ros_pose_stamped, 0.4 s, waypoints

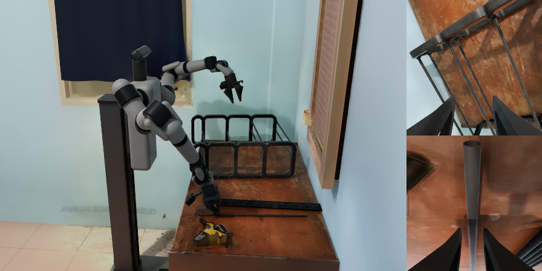R 356 -245 23, 33 3 -94, -9 100 0, 22. L 412 241 381, 29 -20 -93, -89 30 -34, 39. Camera 456 -1689 893, -10 93 -34, 99 11 0
right_pose: {position: {x: 0.3563, y: -0.2453, z: 0.0235}, orientation: {x: -0.045, y: 0.985, z: 0.008, w: 0.169}}
right_gripper: {position: 0.0225}
left_pose: {position: {x: 0.4125, y: 0.2409, z: 0.3810}, orientation: {x: -0.569, y: 0.803, z: -0.169, w: 0.062}}
left_gripper: {position: 0.0390}

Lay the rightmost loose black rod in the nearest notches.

right_pose: {position: {x: 0.3539, y: -0.2451, z: 0.0142}, orientation: {x: -0.049, y: 0.985, z: 0.008, w: 0.167}}
right_gripper: {position: 0.0240}
left_pose: {position: {x: 0.4124, y: 0.2410, z: 0.3808}, orientation: {x: -0.571, y: 0.802, z: -0.168, w: 0.059}}
left_gripper: {position: 0.0387}
